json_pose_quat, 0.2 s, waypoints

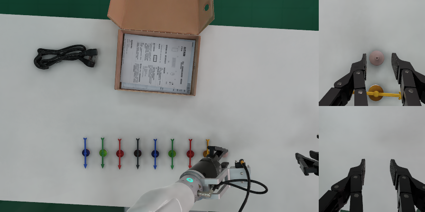R 402 -368 112, 0 0 -100, 18 -98 0, 36. L 375 -161 42, 5 -51 -86, -99 -10 1, 35. Camera 589 40 835, -7 0 -100, 2 -100 0
{"right": {"position": [0.402, -0.368, 0.112], "rotation": [0.000, -0.996, -0.089, 0.000], "gripper": 0.036}, "left": {"position": [0.375, -0.161, 0.042], "rotation": [0.181, 0.716, -0.645, 0.197], "gripper": 0.035}}

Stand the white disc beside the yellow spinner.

{"left": {"position": [0.376, -0.153, 0.078], "rotation": [0.147, 0.721, -0.657, 0.164], "gripper": 0.036}}
